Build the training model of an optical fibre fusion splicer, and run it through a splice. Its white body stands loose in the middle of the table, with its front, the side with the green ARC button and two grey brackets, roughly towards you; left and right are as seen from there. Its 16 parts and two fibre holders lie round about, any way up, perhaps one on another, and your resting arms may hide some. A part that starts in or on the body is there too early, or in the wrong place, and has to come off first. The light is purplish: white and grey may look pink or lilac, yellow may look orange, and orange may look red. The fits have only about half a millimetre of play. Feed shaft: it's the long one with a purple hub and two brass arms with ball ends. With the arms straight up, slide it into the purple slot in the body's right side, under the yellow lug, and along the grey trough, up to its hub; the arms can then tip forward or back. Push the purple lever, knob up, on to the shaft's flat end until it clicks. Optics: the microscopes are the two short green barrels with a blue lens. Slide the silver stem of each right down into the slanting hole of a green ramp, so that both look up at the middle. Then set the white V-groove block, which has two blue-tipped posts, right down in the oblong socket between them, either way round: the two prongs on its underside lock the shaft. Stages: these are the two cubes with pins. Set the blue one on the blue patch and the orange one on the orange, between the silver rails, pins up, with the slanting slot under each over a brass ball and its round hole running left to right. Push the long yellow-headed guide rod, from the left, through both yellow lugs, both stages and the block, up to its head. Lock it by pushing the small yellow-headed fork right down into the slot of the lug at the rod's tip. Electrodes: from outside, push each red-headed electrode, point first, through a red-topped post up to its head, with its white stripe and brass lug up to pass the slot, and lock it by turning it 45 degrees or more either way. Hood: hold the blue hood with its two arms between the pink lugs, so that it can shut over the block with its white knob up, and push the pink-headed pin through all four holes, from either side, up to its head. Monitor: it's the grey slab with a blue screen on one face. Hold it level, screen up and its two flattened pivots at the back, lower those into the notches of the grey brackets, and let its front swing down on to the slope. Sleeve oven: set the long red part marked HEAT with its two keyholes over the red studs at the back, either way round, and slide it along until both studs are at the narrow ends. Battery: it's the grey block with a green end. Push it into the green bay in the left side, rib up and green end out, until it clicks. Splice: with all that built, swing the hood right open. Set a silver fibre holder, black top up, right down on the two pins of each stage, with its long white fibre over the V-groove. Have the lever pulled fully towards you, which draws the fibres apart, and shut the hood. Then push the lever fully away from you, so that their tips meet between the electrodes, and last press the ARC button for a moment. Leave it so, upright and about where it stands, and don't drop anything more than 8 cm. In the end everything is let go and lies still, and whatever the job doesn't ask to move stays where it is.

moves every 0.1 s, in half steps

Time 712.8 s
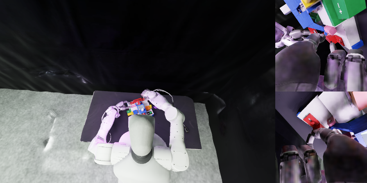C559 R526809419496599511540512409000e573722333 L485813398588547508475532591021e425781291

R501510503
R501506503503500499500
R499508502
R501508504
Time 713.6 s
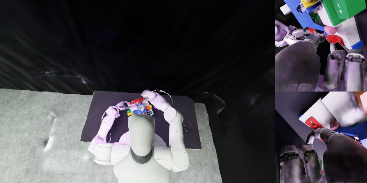C559 R526812421498599512540512409000e572726333 L485813398588547508475532591021e425781291

R497508501501498498500
R499508502
R499504502e505516498
Re507512498
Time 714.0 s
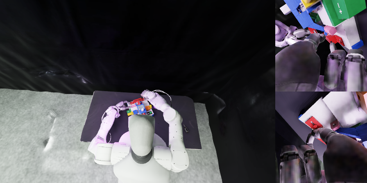C559 R526813421498599513541513410000e571728333 L485813398588547508475532591021e425781291

hold
hold
hold
R500512500
R500520500
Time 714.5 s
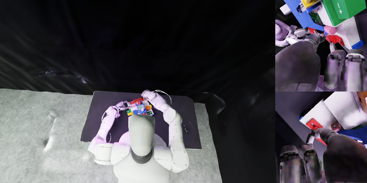C559 R526814421498599513540512409000e571729333 L485813398588547508475532591021e425781291

R499522497
R500518500
R498510499
R498510499
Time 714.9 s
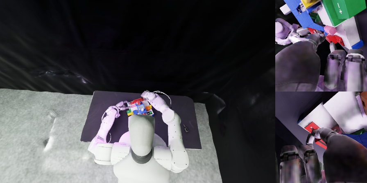C559 R526817421498599513540512409000e570732332 L485813398588547508475532591021e425781291

R498514499
R499514497
R498510499
R496508499
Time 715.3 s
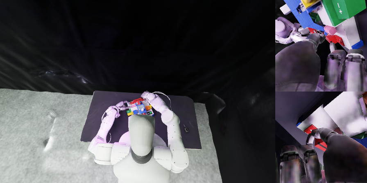C559 R526820421498599513540512409000e568735332 L485813398588547508475532591021e425781291

R492508497
R494504498
R494502498
R494500498e507508498
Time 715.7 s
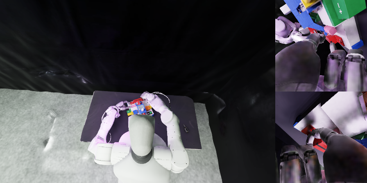C559 R525821421498599513541512410000e568735332 L485813398588547508475532591021e425781291

R494500498e507508498
R496502499
R494500498
R492500497
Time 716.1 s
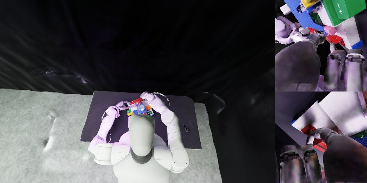C559 R523821420498599513541512409000e568736332 L485813398588547508475532591021e425781291

R494500498
R492500497
R492500497
R492500497
